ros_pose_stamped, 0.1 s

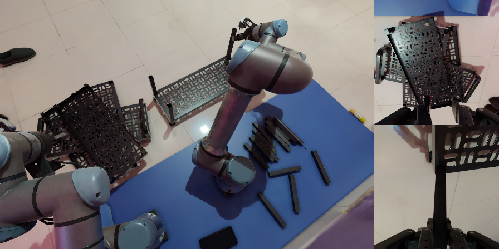R 641 -677 172, 73 15 -67, 0 97 23, 22. L 377 290 421, 45 2 -89, 1 100 3, 36. Camera -2 24 1003, 34 -20 -92, -51 -86 0
right_pose: {position: {x: 0.6414, y: -0.6774, z: 0.1721}, orientation: {x: 0.046, y: 0.912, z: 0.104, w: 0.393}}
right_gripper: {position: 0.0215}
left_pose: {position: {x: 0.3774, y: 0.2901, z: 0.4214}, orientation: {x: 0.009, y: 0.972, z: 0.012, w: 0.233}}
left_gripper: {position: 0.0362}

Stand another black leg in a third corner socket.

right_pose: {position: {x: 0.6338, y: -0.6720, z: 0.1748}, orientation: {x: 0.033, y: 0.902, z: 0.074, w: 0.424}}
right_gripper: {position: 0.0004}
left_gripper: {position: 0.0364}
